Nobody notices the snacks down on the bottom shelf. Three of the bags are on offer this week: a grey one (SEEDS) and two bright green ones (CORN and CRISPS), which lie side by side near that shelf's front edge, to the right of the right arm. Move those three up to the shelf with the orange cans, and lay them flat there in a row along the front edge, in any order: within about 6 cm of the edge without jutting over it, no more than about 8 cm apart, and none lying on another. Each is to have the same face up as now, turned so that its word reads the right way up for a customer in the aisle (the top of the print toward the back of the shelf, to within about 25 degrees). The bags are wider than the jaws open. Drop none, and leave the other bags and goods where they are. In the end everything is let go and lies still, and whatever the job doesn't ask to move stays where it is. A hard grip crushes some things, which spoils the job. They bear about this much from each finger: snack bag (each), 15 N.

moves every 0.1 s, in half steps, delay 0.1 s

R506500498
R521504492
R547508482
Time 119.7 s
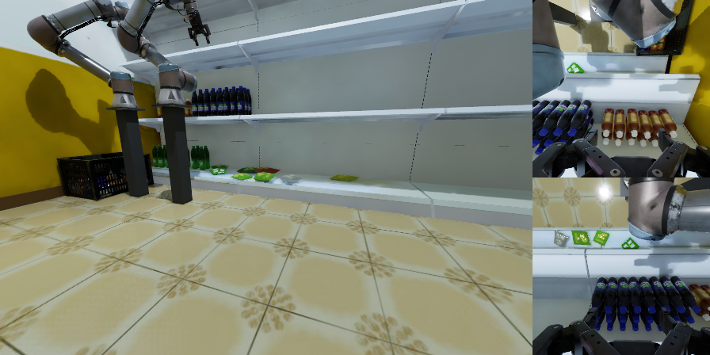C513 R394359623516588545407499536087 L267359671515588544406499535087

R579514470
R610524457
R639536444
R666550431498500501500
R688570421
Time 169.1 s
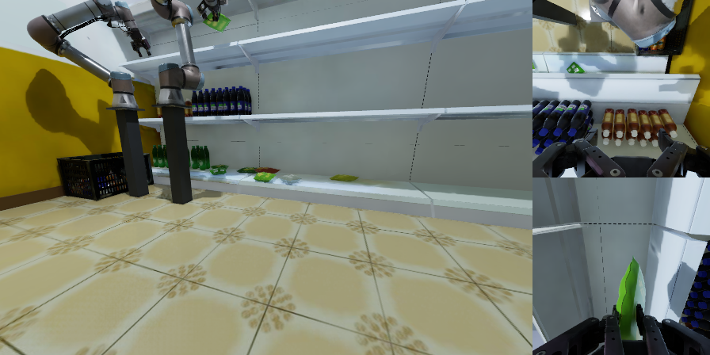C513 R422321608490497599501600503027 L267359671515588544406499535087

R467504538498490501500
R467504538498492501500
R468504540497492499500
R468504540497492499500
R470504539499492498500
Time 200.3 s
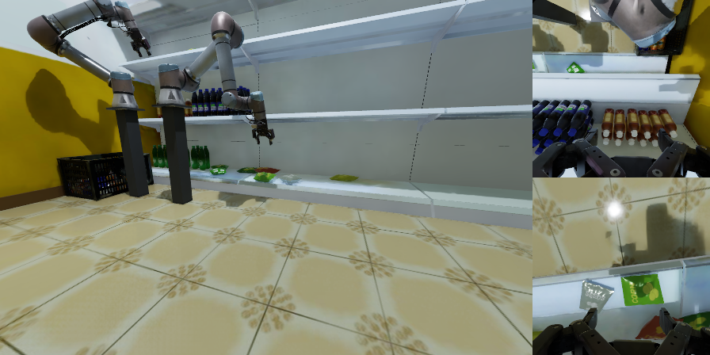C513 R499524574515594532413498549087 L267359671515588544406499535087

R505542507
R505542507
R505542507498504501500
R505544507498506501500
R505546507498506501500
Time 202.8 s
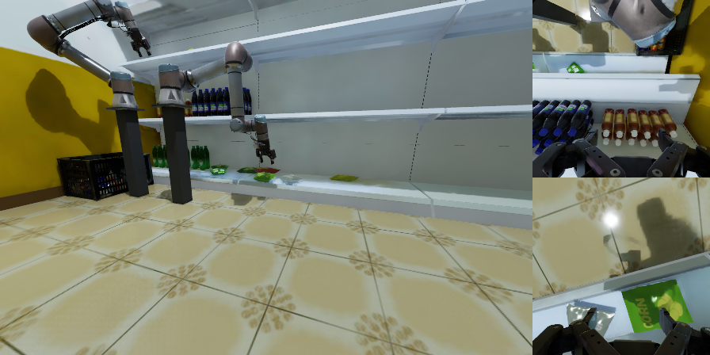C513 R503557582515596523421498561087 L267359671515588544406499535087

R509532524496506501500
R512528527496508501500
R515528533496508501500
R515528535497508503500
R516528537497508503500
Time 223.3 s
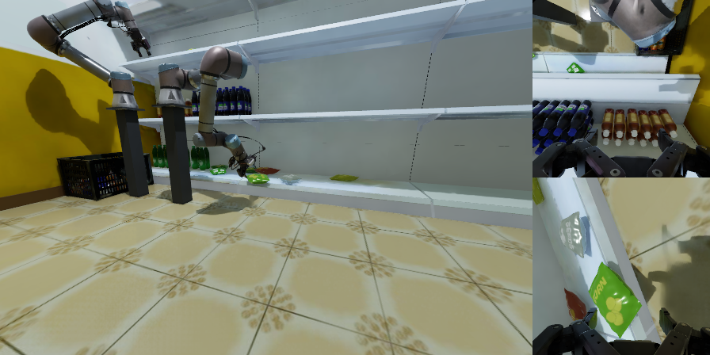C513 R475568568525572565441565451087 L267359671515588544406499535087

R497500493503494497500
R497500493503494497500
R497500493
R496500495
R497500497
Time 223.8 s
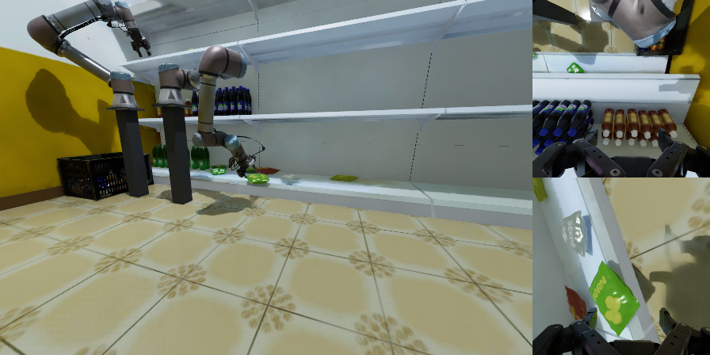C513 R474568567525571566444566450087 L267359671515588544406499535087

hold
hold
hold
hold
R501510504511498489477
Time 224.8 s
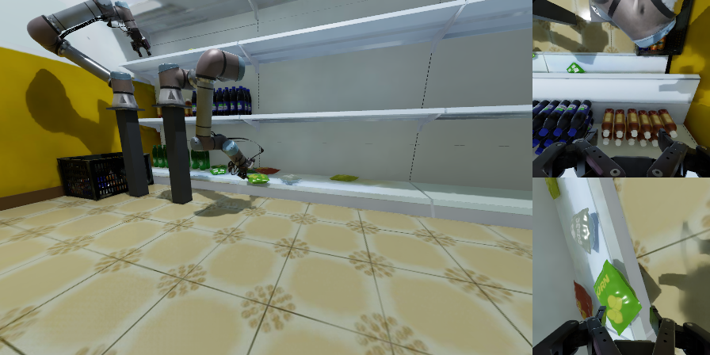C513 R474570567529562573452575455064 L267359671515588544406499535087

R504532511530494472500
R505534513533494468500
R502528510527494475500
R502530512532494471500
R502532512535494468500
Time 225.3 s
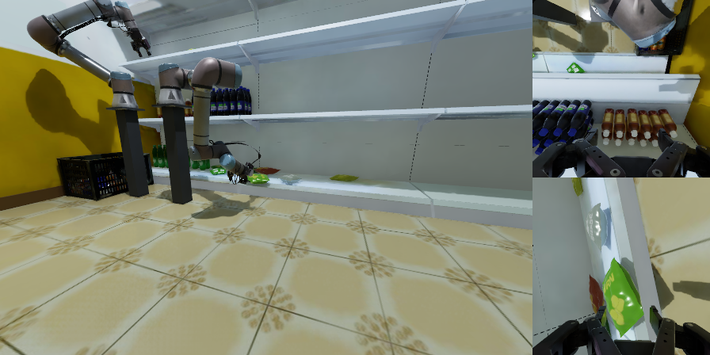C513 R475575569534545583466588467064 L267359671515588544406499535087

R502526512528494472500
R502530512531494469500
R503532514533494468500
R502528510527494475500
R502530512532494471500
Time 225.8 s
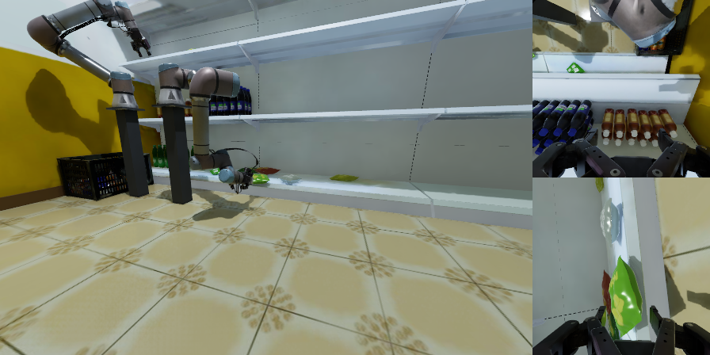C513 R476579571536525590481596481064 L267359671515588544406499535087

R504532516535494468500
R507528523530494472500
R510524533525496476500
R512518538519496482500
R514512542511498489500
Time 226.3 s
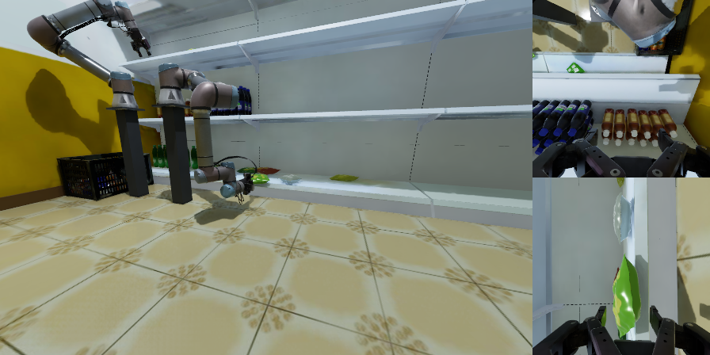C513 R477583573535505593496600496064 L267359671515588544406499535087

R515508546507498495500
R516506548
R514504548
R510504539
R509504535
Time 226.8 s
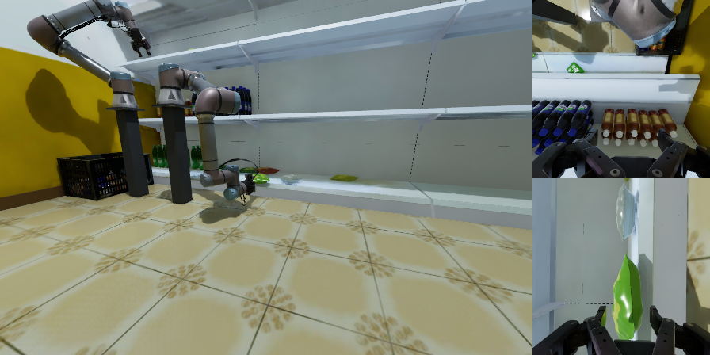C513 R479584579535500594500600500064 L267359671515588544406499535087

R508504533
R508504533
R508502533
R508502533
R507502531
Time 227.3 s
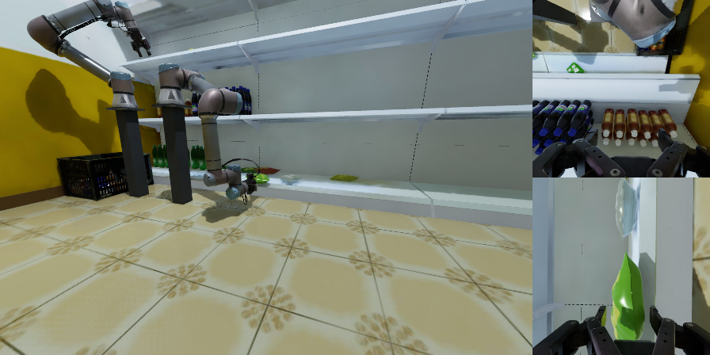C513 R481585584535500594500600500064 L267359671515588544406499535087

R505502526
R505502524
R504502522
R503502520
R503502520
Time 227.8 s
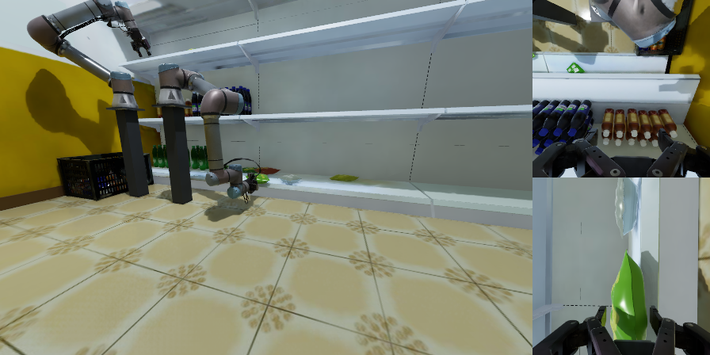C513 R482585587535500594500600500064 L267359671515588544406499535087

R503502518
R503502518
R502502516
R501502515
R500502513
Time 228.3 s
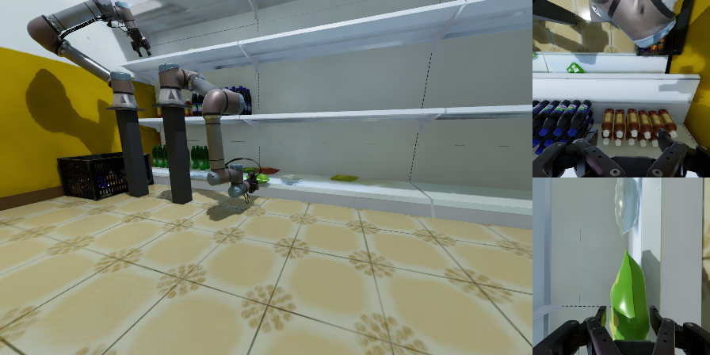C513 R483585589535500594500600500064 L267359671515588544406499535087

R500504513
R500504513
R500504513
R500502513
R502502510
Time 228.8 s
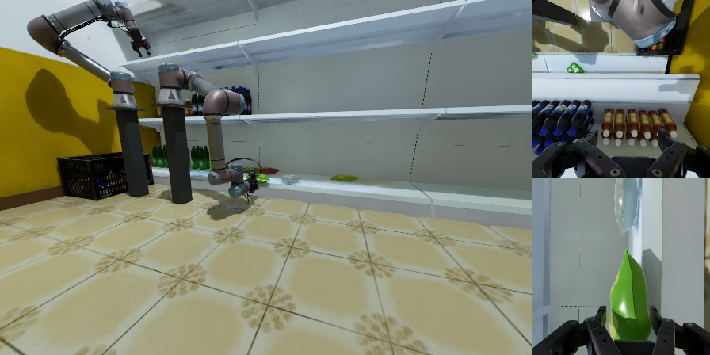C513 R483585591535500594500600500064 L267359671515588544406499535087

R502502510
R502502510
R502502510
R502502510
R500502511
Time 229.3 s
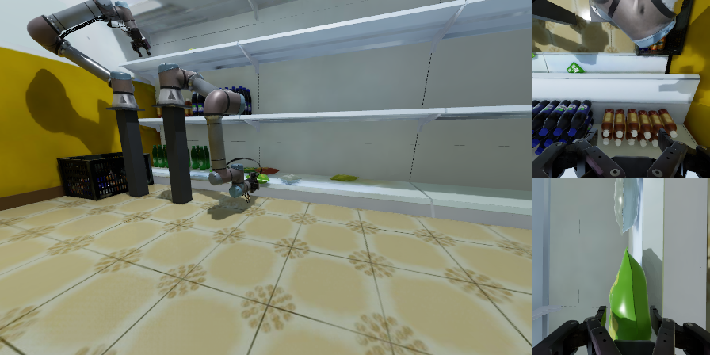C513 R484585592535500594500600500064 L267359671515588544406499535087

R499502509
R498502507
R498502505
R497502503
R497502503
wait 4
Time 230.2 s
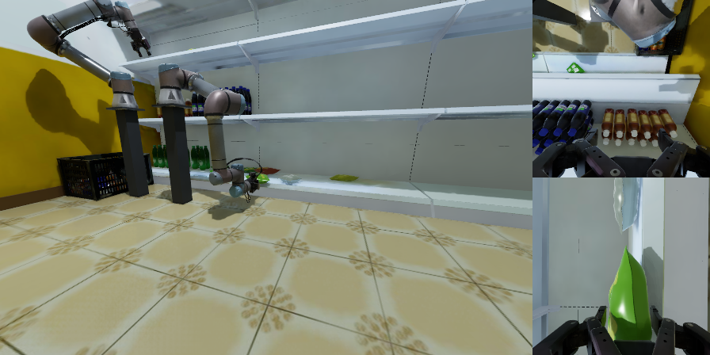C513 R484585593535500594499600500064 L267359671515588544406499535087

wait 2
R502500499499500498481
R502500499499500498481
R502500499499500498481
hold
R502500499500500500492
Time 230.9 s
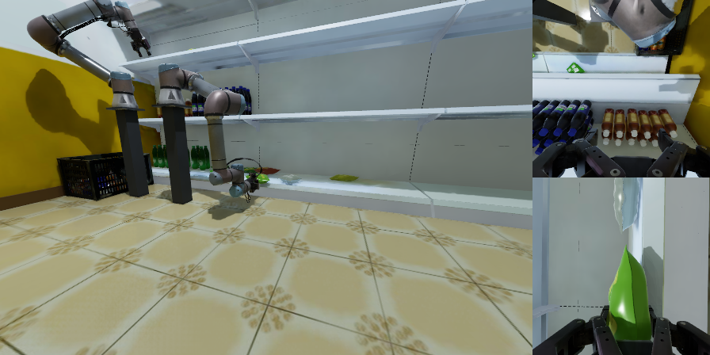C513 R484585593535500594500600500050 L267359671515588544406499535087

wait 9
R500488500502500499500
R500476500
R500464500504500499500
R501464497
R502458499506500498500
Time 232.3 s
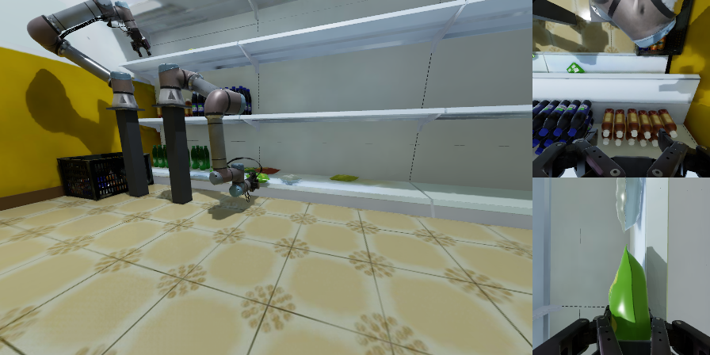C513 R484583593535499594500600501046 L267359671515588544406499535087

R502456499506500498500
R503452501505500496500
R503450501507500495500
R503450503507500495500
R503448503507500497500
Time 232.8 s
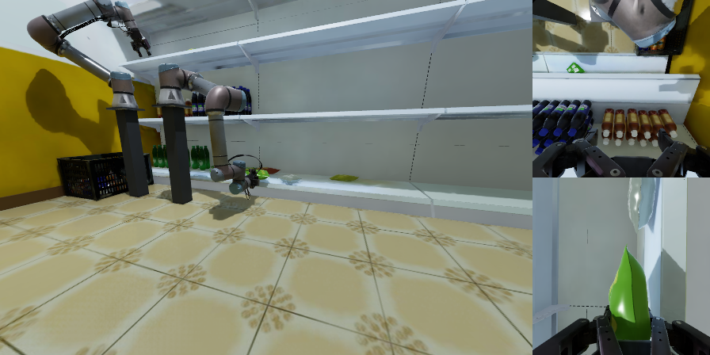C513 R484577593535496594501600504046 L267359671515588544406499535087

R503456501506500498500
R503466501
R502478499
R502488499
R502492499
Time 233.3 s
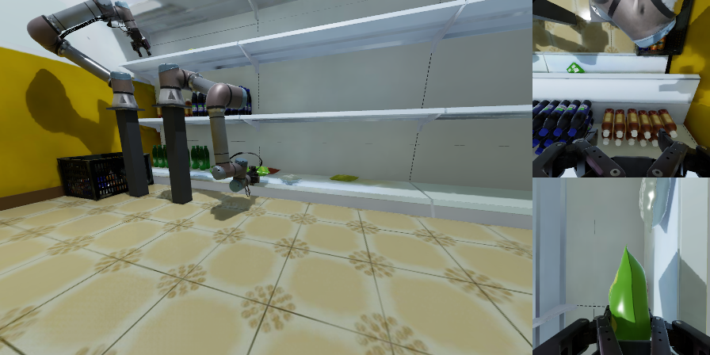C513 R484571594535493594502600506046 L267359671515588544406499535087

R502496499
R502496499
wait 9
R502492495
R509468479
R518430457
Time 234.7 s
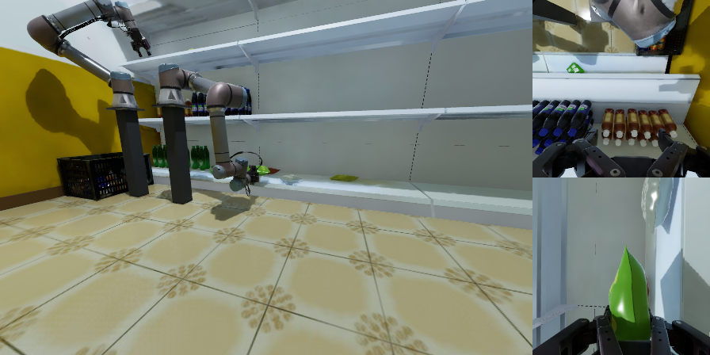C513 R484570594535493594502600506046 L267359671515588544406499535087

R525384431502498499500
R529334406502496499500
R525284386504494499500
R518320406
R507290399502494499500
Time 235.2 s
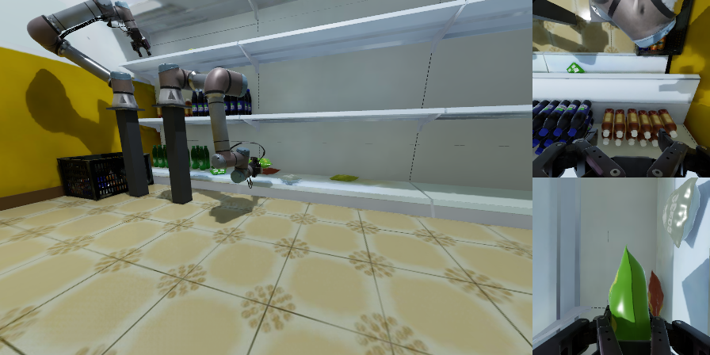C513 R488551583533492594503600507046 L267359671515588544406499535087

R491262397502494499500
R488304417
R472270414500494500500
R450246418500494500500
R455294438
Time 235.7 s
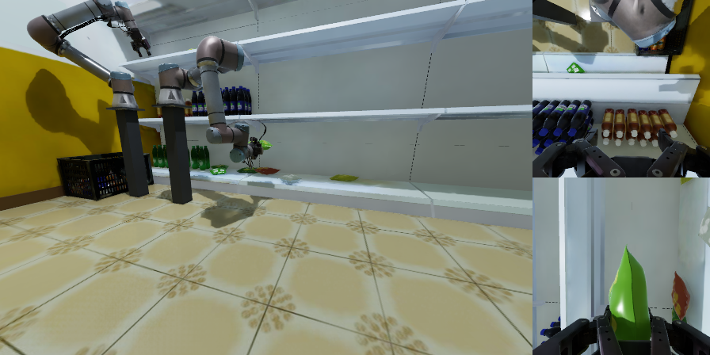C513 R487519569530491595503600508046 L267359671515588544406499535087

R436270443500494500500
R417258454500492500500
R428306467500494500500
R412294477500494500500
R398296491498494501500
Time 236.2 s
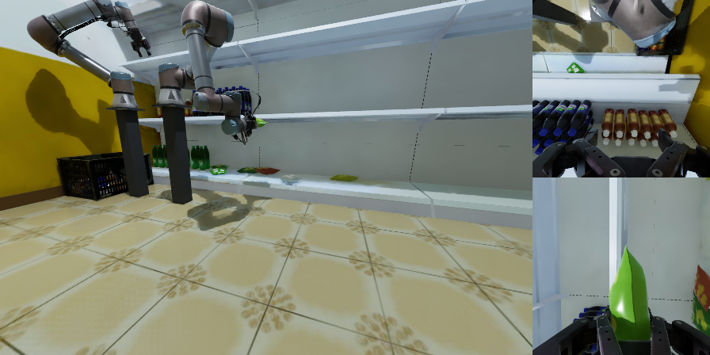C513 R478485560527491596503600508046 L267359671515588544406499535087

R386292504498492501500
R382302516498492501500
R388326525498494501500
R404360528499494503500
R427400523
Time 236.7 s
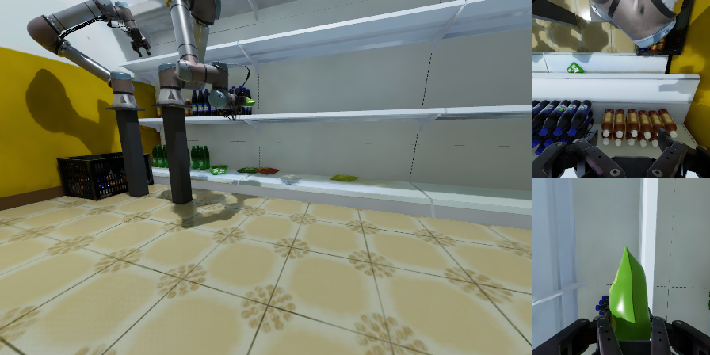C513 R461453561523492597502600507046 L267359671515588544406499535087

R453438518
R472466511
R485482506
R493492503
R496496500
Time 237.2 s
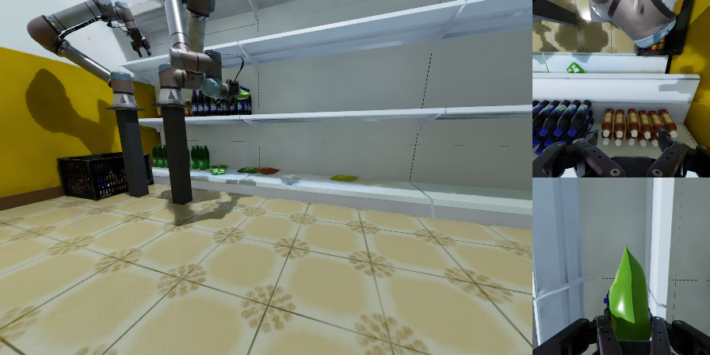C513 R455445563522493597501600507046 L267359671515588544406499535087

hold
R500494496
R507476489
R514446480500498500500
R522408468
R528368460500496500500
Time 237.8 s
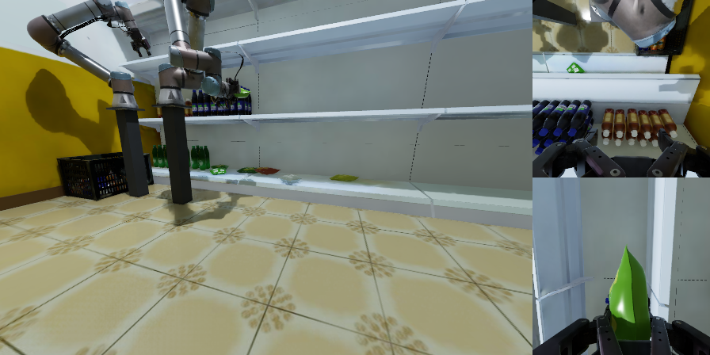C513 R456442562522493597501600507046 L267359671515588544406499535087

R529324457500494500500
R529284459500492500500
R525246469500492500500
R516294481500494500500
R508270493500492500500
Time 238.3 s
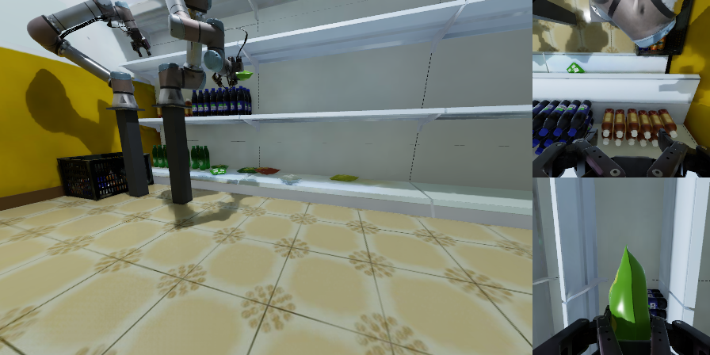C513 R460416556519493598501600507046 L267359671515588544406499535087

R497248510500492500500
R494296513500494500500
R483266530498494501500
R471246547498492501500
R473294542500494500500
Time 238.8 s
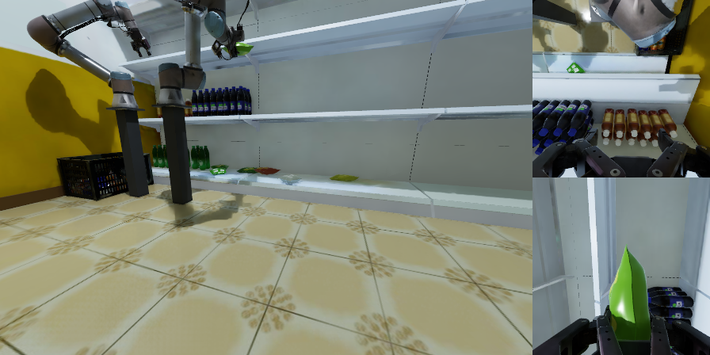C513 R460382557516493598501600507046 L267359671515588544406499535087

R460274560500494500500
R448266577500494500500
R456316566
R446308578500494500500
R440316585500494500500
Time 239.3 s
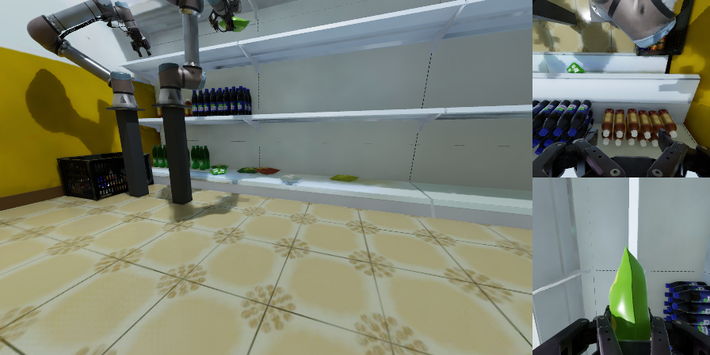C513 R454348566513493599501600507046 L267359671515588544406499535087

R436322590500494500500
R438342585
R449378570
R464420548
R478454527
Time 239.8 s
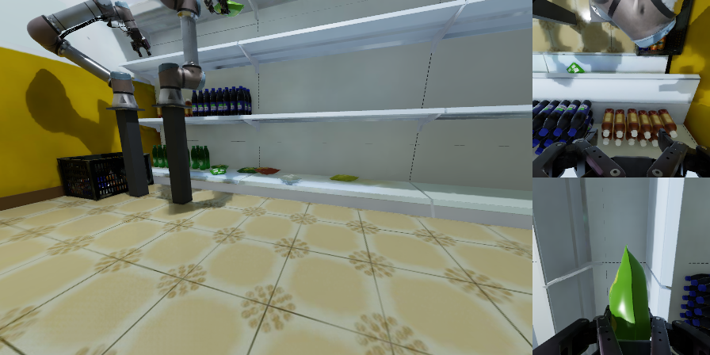C513 R446324578510493599501600507046 L267359671515588544406499535087

R489476515
R494488507
R499494503
hold
hold
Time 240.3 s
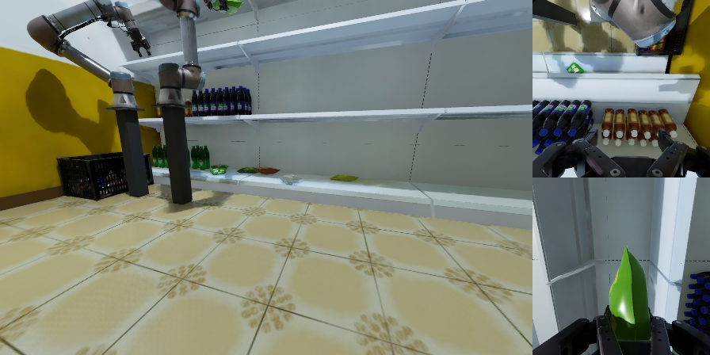C513 R444320581510493599500600507046 L267359671515588544406499535087

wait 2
R495502510500496500500
R491502521498494501500
R486504531497490499500
R482504539497488499500
R480506544497488499500
R478506544497488499500
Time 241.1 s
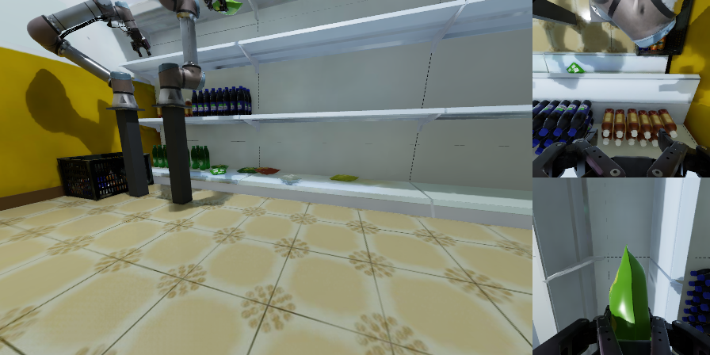C513 R442320584507494600500600506046 L267359671515588544406499535087

R479506546497488499500
R479504546497488499500
R479504546497488499500
R479504546497488499500
R479506546498488501500
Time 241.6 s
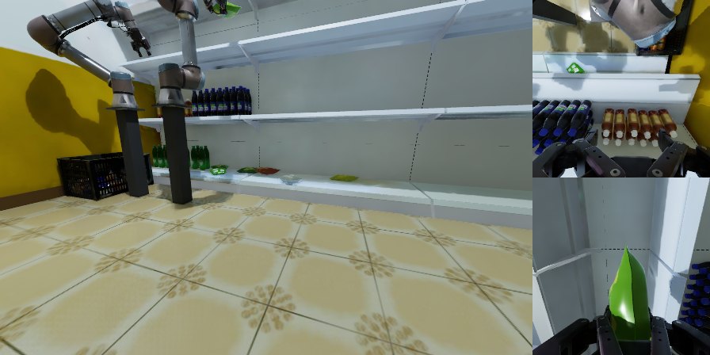C513 R439320591500495600501600505046 L267359671515588544406499535087

R479506546498488501500
R479506546500488500500
R479506546499488498500
R479506546499486498500
R479506546497486499500
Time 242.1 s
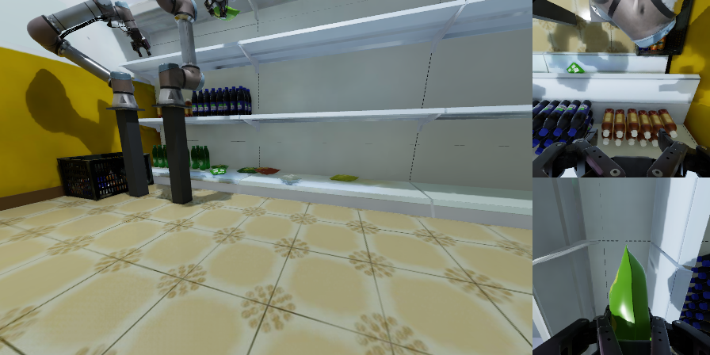C513 R436321598494495600500600505046 L267359671515588544406499535087

R479506546497486499500
R479506546497488499500
R481504546497488499500
R481504546497488499500
R481504546497488499500
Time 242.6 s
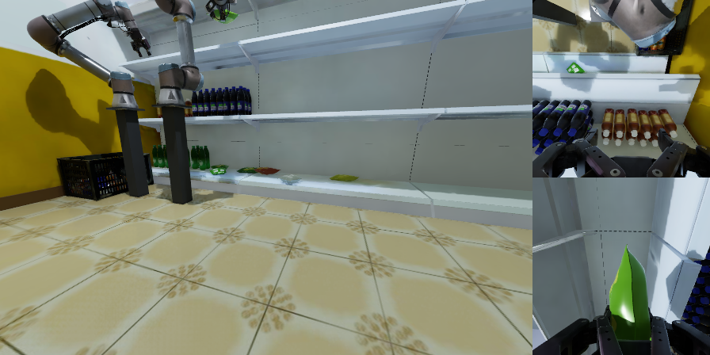C513 R433321605487497599501600503046 L267359671515588544406499535087

R479506546498488501500
R479506546498488501500
R479506546498488501500
R479506546497488499500
R479506546497488499500
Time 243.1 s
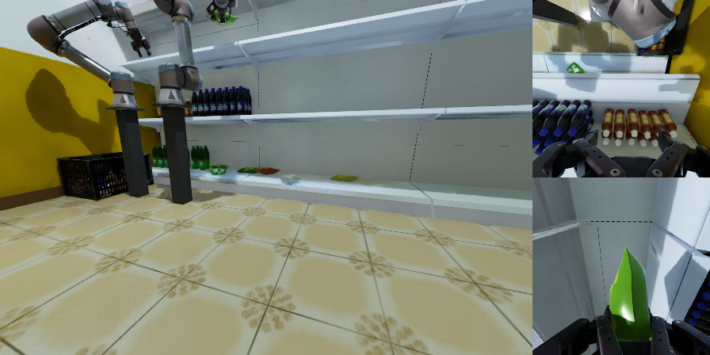C513 R430322612481498598501600502046 L267359671515588544406499535087

R479506546497488499500
R481506546497488499500
R481506546497488499500
R481504546497488499500
R479504546499488498500
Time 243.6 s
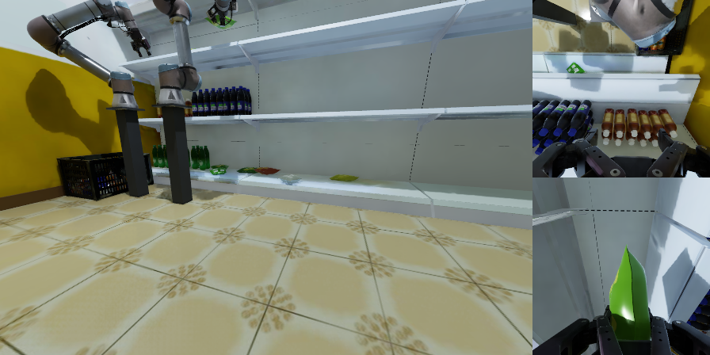C513 R427322618475499597501600501046 L267359671515588544406499535087

R479504546499488498500
R478504544497488499500
R478506544497488499500
R478506544497486499500
R481506546497486499500
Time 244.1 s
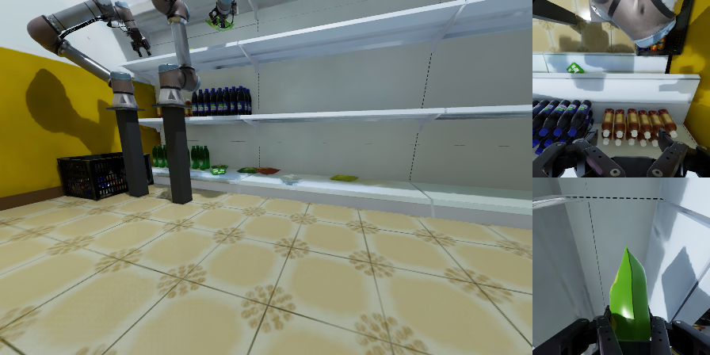C513 R424323625468500595501600500046 L267359671515588544406499535087

R481504546497486499500
R481504546498488501500
R481504546498488501500
R481504546498488501500
R481506546497488499500
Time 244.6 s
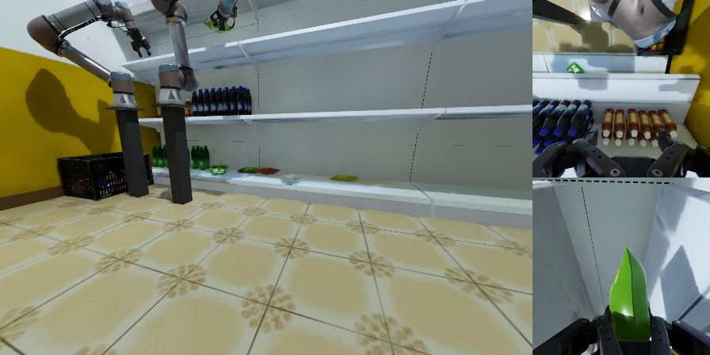C513 R421323632462501592501600499046 L267359671515588544406499535087

R481506546497488499500
R481506546499488498500
R481504546499488498500
R481504546499488498500
R481504546497488499500
